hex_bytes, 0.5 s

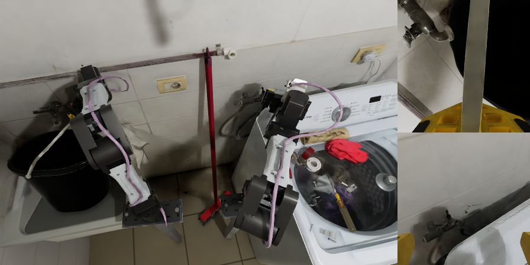R 290 652 519, 28 35 90, 95 7 -32, 93. L -466 701 464, -78 62 -11, 60 67 -44, 5. Camera 864, -2 87 50, 100 2 0

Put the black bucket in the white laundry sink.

8008008008008008000008017FE7FD800800800FFF
